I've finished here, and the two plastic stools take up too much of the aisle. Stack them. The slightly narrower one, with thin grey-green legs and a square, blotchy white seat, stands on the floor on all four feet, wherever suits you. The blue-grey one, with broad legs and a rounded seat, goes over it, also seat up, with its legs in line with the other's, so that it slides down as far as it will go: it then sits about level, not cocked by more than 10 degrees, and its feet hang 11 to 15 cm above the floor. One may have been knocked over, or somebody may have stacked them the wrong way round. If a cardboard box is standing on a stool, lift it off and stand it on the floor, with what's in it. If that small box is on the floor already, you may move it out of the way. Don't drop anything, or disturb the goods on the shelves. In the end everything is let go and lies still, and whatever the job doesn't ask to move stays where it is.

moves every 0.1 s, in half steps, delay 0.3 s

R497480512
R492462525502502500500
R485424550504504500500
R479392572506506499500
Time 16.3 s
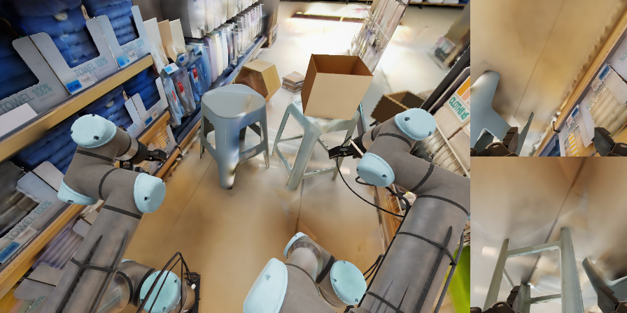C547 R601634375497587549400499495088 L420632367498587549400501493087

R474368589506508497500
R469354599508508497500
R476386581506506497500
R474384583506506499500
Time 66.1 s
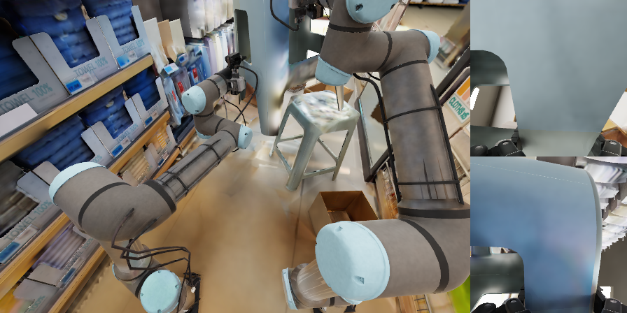C547 R546508423490502600479402499070 L511576446555501583514598490075

R545510508 L547506508
R545510508502500498490 L547506508
R545510506 L547508508502500498490
R539508506 L541506506
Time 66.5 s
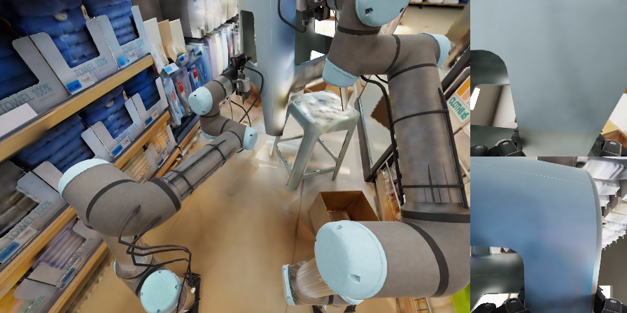C547 R551509424490501600479402499070 L516577447555500583515598490075

R539508506 L541506506
R539510506 L541506506
R541510506 L543508508
R543512506 L545508508
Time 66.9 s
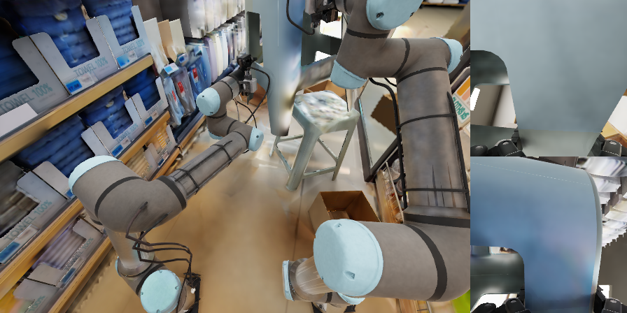C547 R557511425490500600478402498071 L522578448555500583515598491075

R545512506502502500490 L545508508
R545512508 L545508508502502498490
R545512508 L547508508
R539510506 L541508506
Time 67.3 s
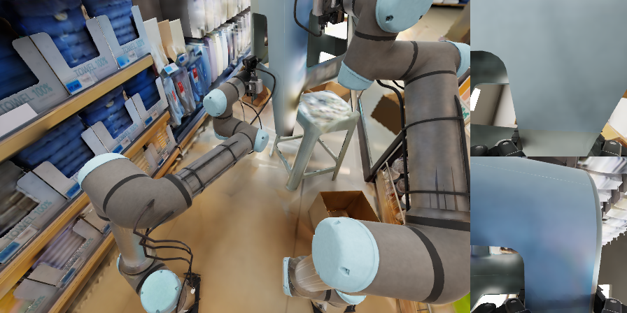C547 R562512425490500600478402498071 L526579449555499583515598491075

R539512506 L541508506
R541514506 L541510504
R541516504 L543512504
R543516504 L545512506
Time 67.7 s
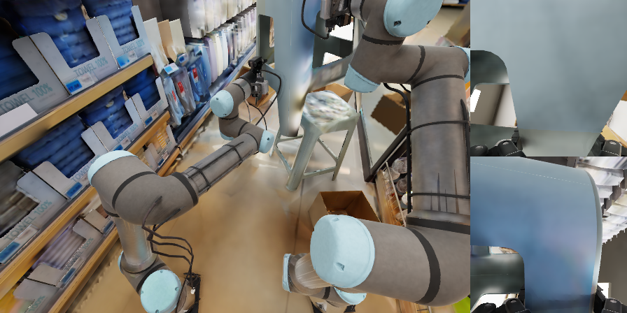C547 R568513426491500600478402498070 L532580450556499583516598491075

R545516504 L545514506502500500490
R545516506502500500490 L547514506
R545518506 L547514506
R539516504 L539512504
